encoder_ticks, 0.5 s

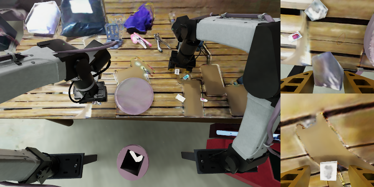R joints 17 126 90 -55 0 30, 388 -190 484, -1 0 -100, -21 -98 0, 44. L joints -34 96 64 -62 1 -37, 225 159 547, -5 3 -100, 7 -100 -3, 33. Camera 49 1 1037, 37 -2 -93, -3 -100 1
2244,3478,3072,1421,2052,2384,44,1666,3135,2772,1346,2058,1622,33

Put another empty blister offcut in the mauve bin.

2245,3473,3049,1435,2049,2385,36,1488,3040,2706,1348,2055,1604,32
